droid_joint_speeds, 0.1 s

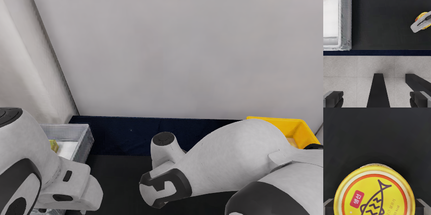R joints 17 39 9 -112 -13 148 48, 539 18 30, -2 -3 -100, 53 -85 1, 73. L joints 0 -38 0 -158 1 120 45, 331 251 308, 0 1 -100, 0 -100 -1, 78. Camera 149 10 762, 77 4 -64, 4 -100 -1

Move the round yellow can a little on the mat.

[0.03, -0.01, -0.03, -0.01, -0.02, 0.03, 0.04, 0.12, 0.00, 0.00, 0.00, 0.00, 0.00, 0.00, 0.00, 0.00]
